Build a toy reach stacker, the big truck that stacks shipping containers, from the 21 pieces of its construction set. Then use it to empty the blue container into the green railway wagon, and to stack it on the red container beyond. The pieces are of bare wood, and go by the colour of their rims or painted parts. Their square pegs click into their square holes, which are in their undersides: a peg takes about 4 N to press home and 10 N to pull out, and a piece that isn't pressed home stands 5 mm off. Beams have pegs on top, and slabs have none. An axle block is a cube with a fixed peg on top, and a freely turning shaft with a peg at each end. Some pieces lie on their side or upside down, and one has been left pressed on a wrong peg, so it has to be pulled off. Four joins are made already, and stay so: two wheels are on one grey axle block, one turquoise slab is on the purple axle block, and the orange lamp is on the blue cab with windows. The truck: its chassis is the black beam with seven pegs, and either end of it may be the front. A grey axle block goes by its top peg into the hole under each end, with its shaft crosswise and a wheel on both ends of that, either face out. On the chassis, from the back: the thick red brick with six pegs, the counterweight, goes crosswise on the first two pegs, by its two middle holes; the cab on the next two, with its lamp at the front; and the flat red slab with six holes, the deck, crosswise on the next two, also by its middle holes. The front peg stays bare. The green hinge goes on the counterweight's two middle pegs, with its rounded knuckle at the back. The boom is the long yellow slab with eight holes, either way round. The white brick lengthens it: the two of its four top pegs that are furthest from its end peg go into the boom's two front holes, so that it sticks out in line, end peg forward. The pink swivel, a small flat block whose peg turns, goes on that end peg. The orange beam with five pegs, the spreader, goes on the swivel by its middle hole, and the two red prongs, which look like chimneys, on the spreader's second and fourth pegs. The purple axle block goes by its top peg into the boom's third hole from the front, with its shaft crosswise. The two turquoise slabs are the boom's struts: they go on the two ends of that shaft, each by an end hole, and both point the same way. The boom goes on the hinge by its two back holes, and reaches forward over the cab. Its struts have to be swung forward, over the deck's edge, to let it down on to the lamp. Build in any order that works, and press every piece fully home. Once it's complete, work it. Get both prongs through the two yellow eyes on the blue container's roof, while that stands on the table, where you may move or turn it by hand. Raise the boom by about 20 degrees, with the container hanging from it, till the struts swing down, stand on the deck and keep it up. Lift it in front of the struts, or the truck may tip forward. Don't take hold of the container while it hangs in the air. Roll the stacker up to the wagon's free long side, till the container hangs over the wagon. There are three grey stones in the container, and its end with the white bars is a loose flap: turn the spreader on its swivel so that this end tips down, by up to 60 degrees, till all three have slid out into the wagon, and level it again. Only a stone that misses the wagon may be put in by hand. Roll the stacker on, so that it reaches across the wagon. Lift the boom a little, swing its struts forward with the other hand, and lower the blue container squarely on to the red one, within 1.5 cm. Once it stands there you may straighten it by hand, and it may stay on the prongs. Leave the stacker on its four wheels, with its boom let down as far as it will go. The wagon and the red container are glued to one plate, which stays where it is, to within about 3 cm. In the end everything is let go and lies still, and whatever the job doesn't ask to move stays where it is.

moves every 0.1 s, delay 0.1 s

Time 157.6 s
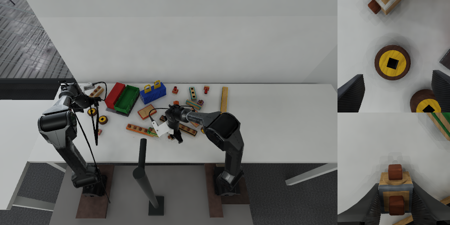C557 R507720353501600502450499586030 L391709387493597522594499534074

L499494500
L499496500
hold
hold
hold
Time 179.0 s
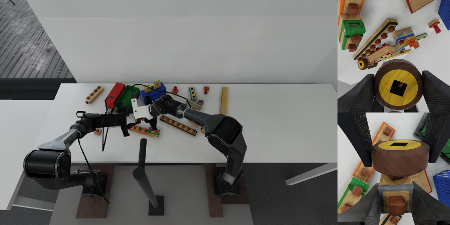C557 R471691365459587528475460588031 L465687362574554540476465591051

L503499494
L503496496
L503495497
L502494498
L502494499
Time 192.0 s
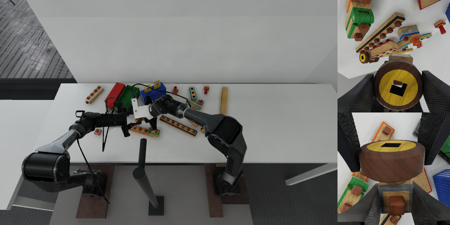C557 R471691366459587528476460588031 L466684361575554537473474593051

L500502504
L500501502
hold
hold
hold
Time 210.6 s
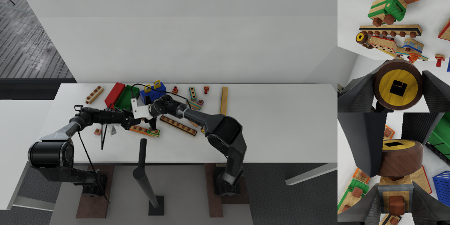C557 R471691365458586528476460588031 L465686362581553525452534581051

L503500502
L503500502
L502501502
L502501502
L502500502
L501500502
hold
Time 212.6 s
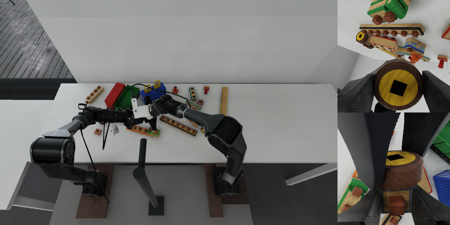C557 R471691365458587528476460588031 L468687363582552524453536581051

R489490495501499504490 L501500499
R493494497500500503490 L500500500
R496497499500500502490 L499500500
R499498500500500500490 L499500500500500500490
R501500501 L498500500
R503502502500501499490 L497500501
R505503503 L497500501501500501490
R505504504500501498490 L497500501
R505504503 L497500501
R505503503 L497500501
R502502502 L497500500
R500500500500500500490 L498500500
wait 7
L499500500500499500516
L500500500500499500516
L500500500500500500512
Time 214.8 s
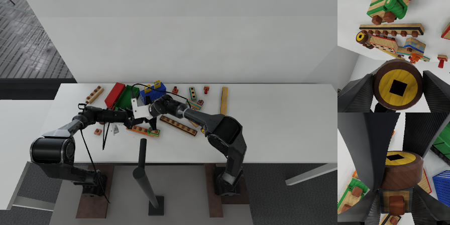C557 R471691365458587528476460588031 L467687364581553525452535581065

L501499498
L502499498
L502499498
L496495496
L489491495
L479484492
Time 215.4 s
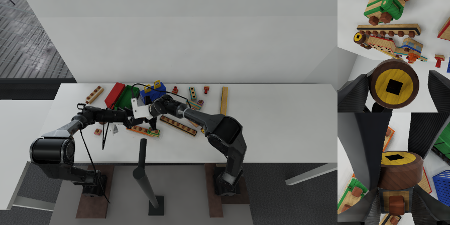C557 R471691365458587528476460588031 L465686363581553525452534581066

L473480490
L468491496498501505500
L465504503497501511500
L468512507497500513500
L467516510496500513506
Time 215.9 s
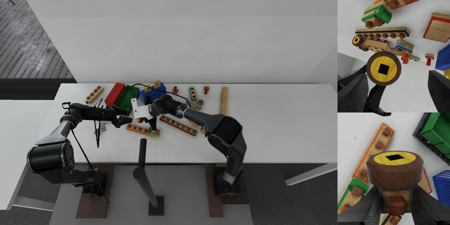C557 R471691365458587528476460588031 L452683363575560526449529581066

L465520512496500514506
L467519512496499513500
L465520512496499514500
L462522514496499516500
L463521514497498515500
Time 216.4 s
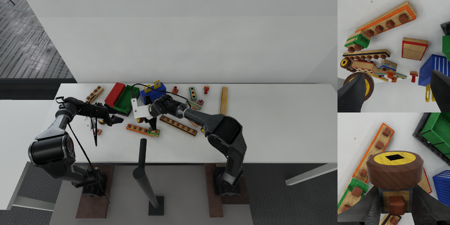C557 R471691365458587528476460588031 L439689367563574522445523581071

L461522515498498516505
L459522516498497517505
L461521516499498516500
L459521517499498517500
L458521517499498518500
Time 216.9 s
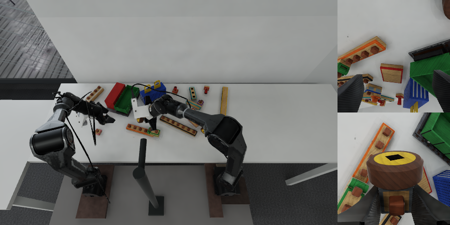C557 R471691365458587528476460588031 L425697371548586518442516580076

L459519516500498517500
L469514513501498513500
L473512512501498512500
L475511512501499511500
L475510512502499511500
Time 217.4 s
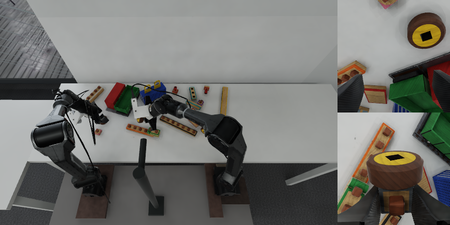C557 R471691365458587528476460588031 L415702374536592516439510579076

L476509511502499511500
L478508510502499510500
L480507510502499509500
L480506510503499509500
L480506510503500509500
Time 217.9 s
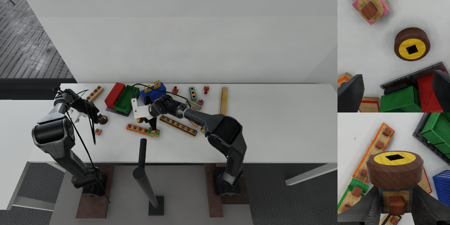C557 R471691365458587528476460588031 L411705376530594515439507579076

L480505510503500509500
L482504509503500508500
L485503508503500507500
L487502508503500506500
L488501508504499506500
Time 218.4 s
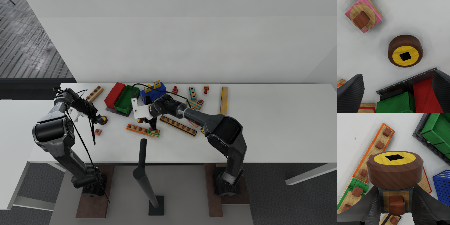C557 R471691365458587528476460588031 L409706376528595514439506579076

L488501507504499506500
L488501507504500506500
L491501505503500505500
L495501503501500503500
L497500501
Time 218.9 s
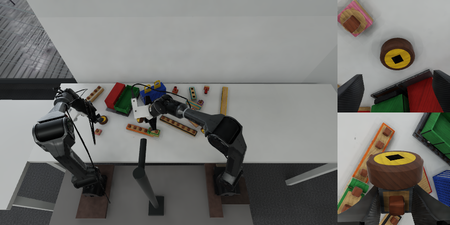C557 R471691365458587528476460588031 L407706378523596517438501579076

hold
hold
hold
L503514503501497500500
L506529506501495500500
L506528505500495500500
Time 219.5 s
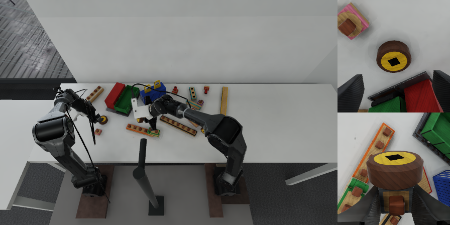C557 R471691365458587528476460588031 L406710379521596518436499577076

L509529504499496499500
L509528505
L509524503
L508518502
L506509500
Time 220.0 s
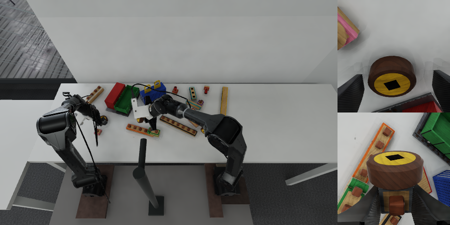C557 R471691365458587528476460588031 L408720380521596518433500574076

L505505500
L505503498
L505502498
L505502498
L504502498
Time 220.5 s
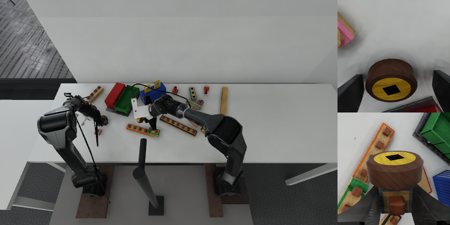C557 R471691365458587528476460588031 L408721381521596519433500574076

L504501498500501500460
L502501499500500500460
L501500500500500500460
L500499500500500500460
L500499500500500500460
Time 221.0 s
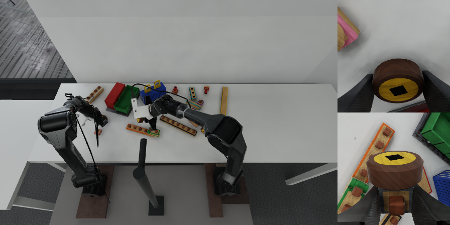C557 R471691365458587528476460588031 L409721380521596518433501574051

L500499500500500500460
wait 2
R502498503494505503490
R505497505489510506490
R506495507485515509490
R506495509483517510490
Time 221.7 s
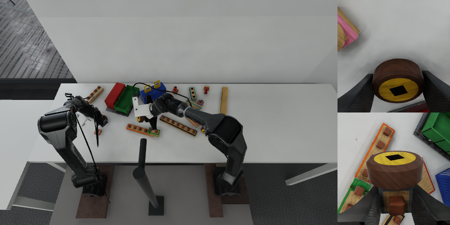C557 R472690366457587524483466593031 L409721380521596518433501574051

R506494509482518511490
R506494508481518511490
R505495508481517511490
R505495507481517511490
R505495507481517511490 L502485501502501501490
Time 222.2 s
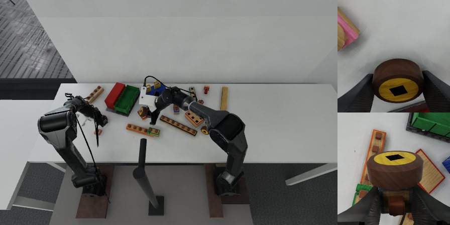C557 R475688370451585516510487599031 L409721380521596518433501574051

R505495506480517512490 L505471502503503502490
R505494506480517512490 L513467506508508505490
R504494506480517512490 L519470508511512507490
R504494505480517512490 L523475510513515508490
R503494505479517512490 L523479511514515509490
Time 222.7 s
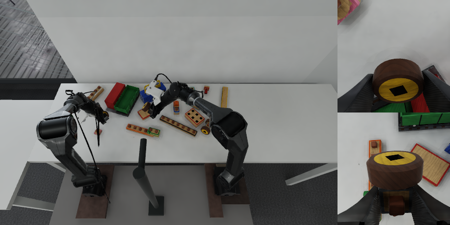C557 R478686373443581511533511594031 L415711382519595525443489581051

R503493505479517512490 L522480513516515510490
R503494504478517512490 L521480514517515511490
R503493504479516513490 L521479516517515511490
R503493503479516513490 L521478517518516511490
R503493503478516513490 L521477518518516511490
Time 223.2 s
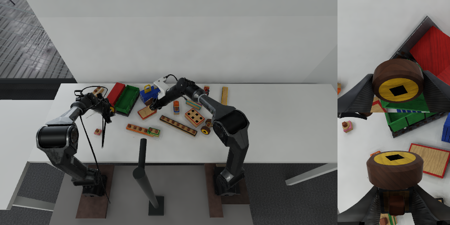C557 R480683377435575509551535578031 L426704385515591539465468588051

R504494502477516513490 L521476518519516511490
R504494501477516513490 L521475518519515511490
R503494501477516514490 L522475518520515511490
R503494501478515514490 L524474518521515511490
R503493501478515514490 L525474517522516510490
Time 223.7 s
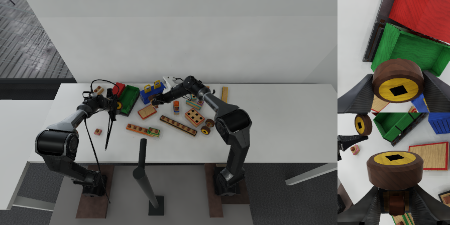C557 R483681381427568509561558554031 L437697388515584552490449585051

R503491501478515514490 L527473517522516509490
R502491501478515515490 L528472516523516509490
R502490501478515515490 L531471514523516509490
R503488502478516515490 L533470513524517508490
R503487503479516515490 L536469510525517506490
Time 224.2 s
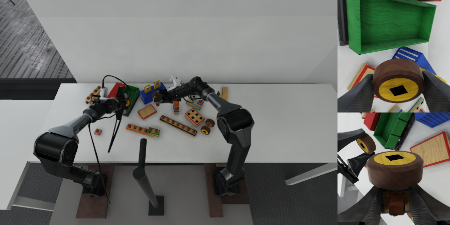C557 R486680384422561512562575523031 L450692389520574563516433573051

R503486504479516516490 L538468508525517505490
R503484503480515516490 L540466504525517503490
R503483502481515516490 L541465501525518502490
R500485500486510513490 L530469503521513501490
R500485500486510513490 L530468501521513499490
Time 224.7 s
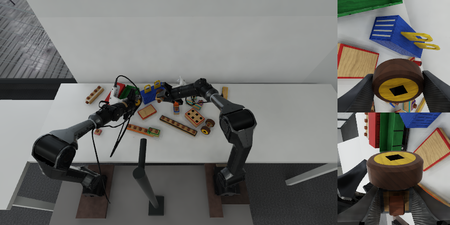C557 R489679388418554519554584492031 L465687386532563571534423553051

R501485501485511514490 L534466497522515499490
R500486500486509513490 L531467498520513498490
R501485500486509513490 L533466495520514496490
R501485500485510514490 L536464491520515495490
R501485499487509513490 L533466492519514495490
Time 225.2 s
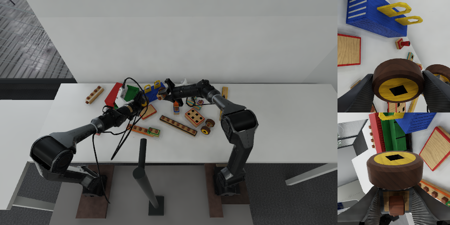C557 R490678390417551524544585472031 L475683381543554572543417536051

R498486497491505511490 L532466491519514495490
R497487496495501509490 L530467491518513494490
R496488494496499507490 L529467491517512494490
R496489494497498507490 L526468492516511494490
R496489494497498507490 L521469495515509494490
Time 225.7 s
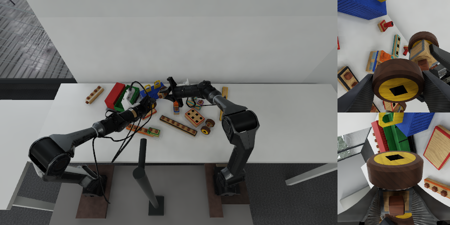C557 R491677392417549527539585465031 L484679376554546571546414521051

R496489494497498507490 L518473502513507494490
R496490494498498506490 L517475507512506494490
R496493494498498504490 L516476510511505494490
R498496496 L517477512510504494490
R499499498 L517477513510504494490
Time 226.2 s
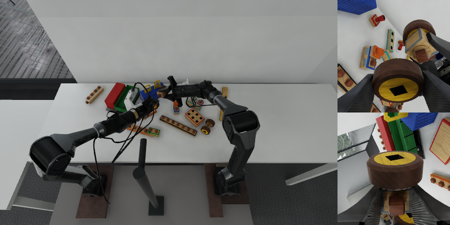C557 R490674390414545525534586463031 L487678376557544570547413516051

L516477514510504493490
L514477511510504493490
L512476509510503493490
L511475508510503493490
L510475508510503494490
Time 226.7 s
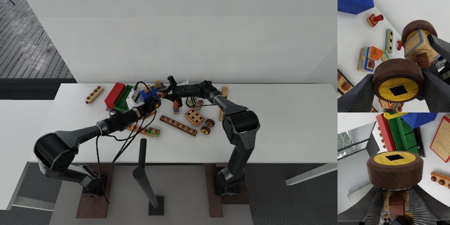C557 R490674390414545525534586463031 L488679377557543569547413515051

L510475507509503493490
L510475507509503493490
L509478506508502494490
L507484504506502495490
L504489502505501497490
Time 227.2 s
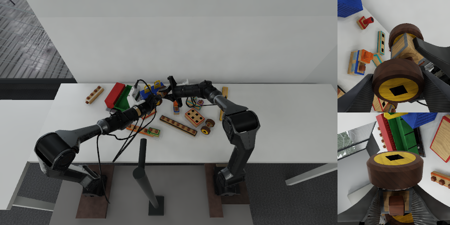C557 R490674390414545525534586463031 L490674379560537571544411509051

L502494501502501498490
L501497500
hold
hold
hold
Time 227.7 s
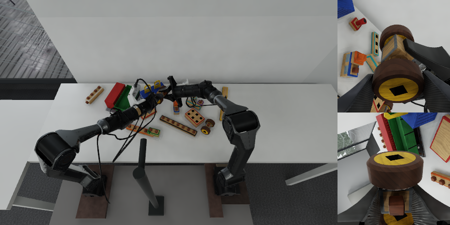C557 R490674390414545525534586463031 L491673379562535571543410507051

L500498502499499496490
L500496504497498493490
L500497504497498494490
L500499502498499497490
L501501502
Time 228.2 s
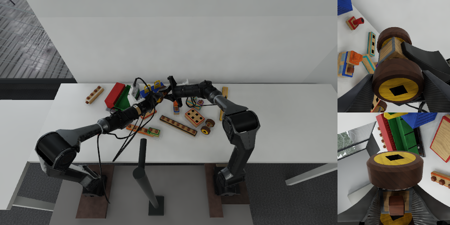C557 R490674390414545525534586463031 L491672381562533571537408510051

L502501503
L502502504
L501503504
L500502503
hold
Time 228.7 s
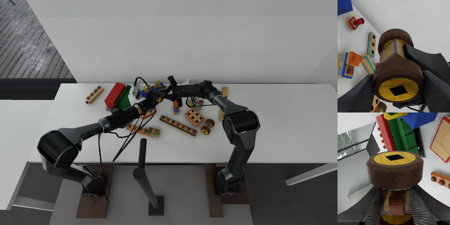C557 R490674390414545525534586463031 L492673382562533571537408510051

hold
hold
R497499497500498500490 L500501503
R495498494 L501502505
R492497490500496501490 L501503506500499500490
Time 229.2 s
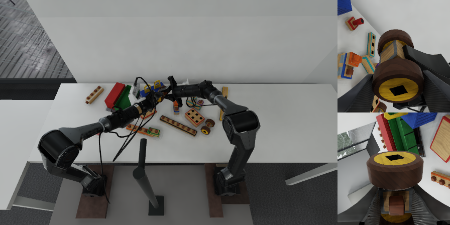C557 R490674390414545525534586462031 L492673382563532571537408509051

R490496487500495502490 L500504506
R488494483499493502490 L499504506
R486493479499492502490 L499505505
R486494479499492502490 L498505504
R486494480499492502490 L498504503
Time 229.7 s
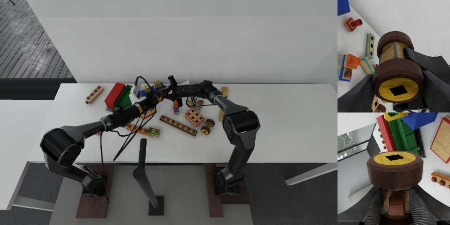C557 R490674390414545525534586462031 L492673384563532571537407509051

R487494481499492502490 L498504503
R487494481499492502490 L498504503
R491496487500495501490 L498503501
R495498492500497501490 L499501500
R497499495
R499500498500499500490 L499500499
R501501500500500500490 L500500498
R502501502500501499490 L500500498499500500490
R504502504 L499499498
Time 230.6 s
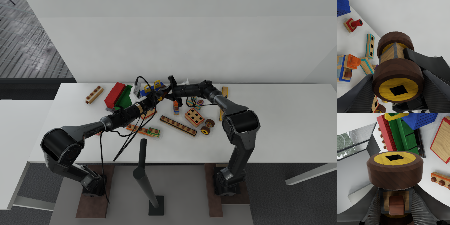C557 R490674390414544525534587463031 L492673384562532571536407509051

R505502506500502499490 L499498498
R505502505 L500499498
R504502505 L500499498
R502501502 L500499498
R500500500500500500490 L500500499
R500501500
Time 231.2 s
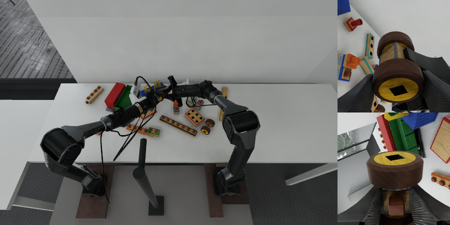C557 R490674390414545525534586463031 L492673384563532571536407510051

hold
hold
hold
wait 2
L499500499500500500514
L499500499500500500508
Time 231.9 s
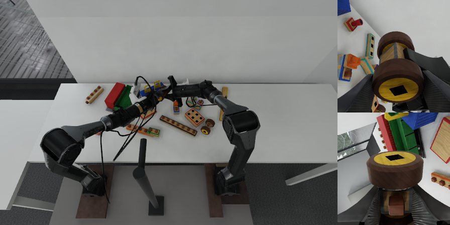C557 R490674390414544525534586463031 L492673384562532571536407510053

L499500500500500500505
R502500502
R502500502
R502500502
R501500502
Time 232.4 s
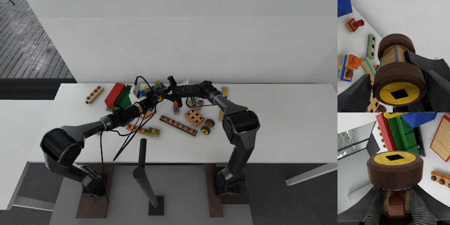C557 R490674390414544525534586463031 L492673384562532571537408510059

R501500502 L496498493
R501500502 L491496488
L484494480
L479492474
R503505492501497492490 L484497482
R505510482502494485490 L492501491
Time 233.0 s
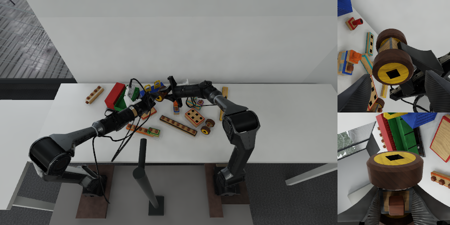C557 R490674390414546525535586463031 L486669376563530572535407508059

R507514474502492479490 L497505498
R508516471502491477490 L499507500
R509518472502491476490 L499507501
R510519473502492475490 L499507501
R511519474502492475490 L500506501
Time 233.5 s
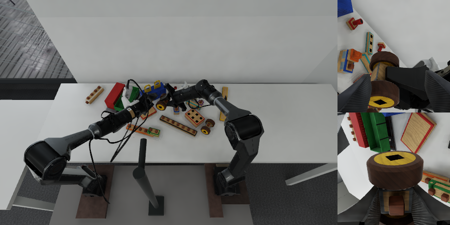C557 R493680377428568514564572473031 L485668376563530572535407508059

R511518476502492475490 L500506501
R512518478503493475490 L500504501
R512518480504493475490 L500504501
R512518482506493476490 L501503500
R512518483506493476490 L500502500
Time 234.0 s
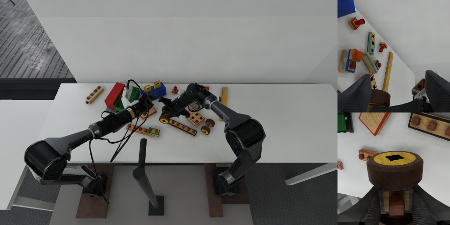C557 R497687363453588505587547485031 L485669376562531572536407509059

R512519484506493475490
R513522484505493474490
R513528486505493474490
R513533489505493474490
R511542497502495478490
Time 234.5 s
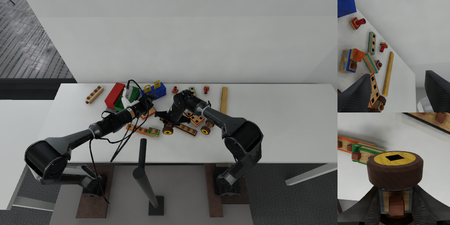C557 R500693351481598502598520498031 L485670376562532571536407509059

R510549503500497482490
R509548507499498485490
R508540510500498488490
R506534512502498491490
R506530512503498493490
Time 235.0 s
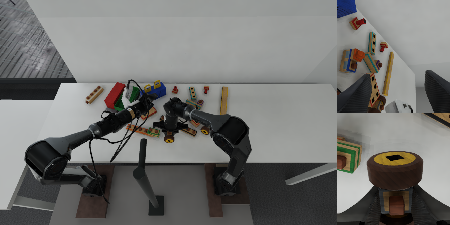C557 R502707348496600495600504500031 L485670376562532571536407509059

R506527511504498494490
R507525510504498495490
R507522510504498495490
R508520510504498495490
R508517510504498495490
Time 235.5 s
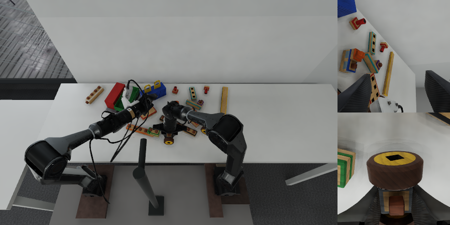C557 R501713349496600494600503499031 L485670376562532571536407510059

R508517510504498495490
R508518510504498495490
R508518509504498495490
R508516509504498495490
R508513509504498495490
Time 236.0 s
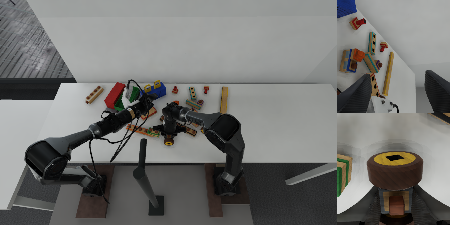C557 R501716349497600494600503499031 L485670376562532571536407510059

R508511509504498495490
R508510509504498495490
R509510509504498495490
R508510509504497495490
R507508507504498496490
R505505505503498497490
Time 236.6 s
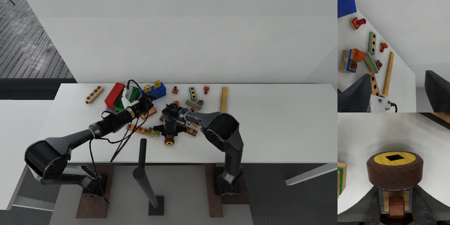C557 R502718350499600496600501501031 L485670376562532571536407510059

R504504503
R504503503
R503503503
R503503502
R503502502
R503502502
R503503502
R503502502
R503502502
R502502502
R503502502
R503502502
R503502502500500500522
R502502502500500500522
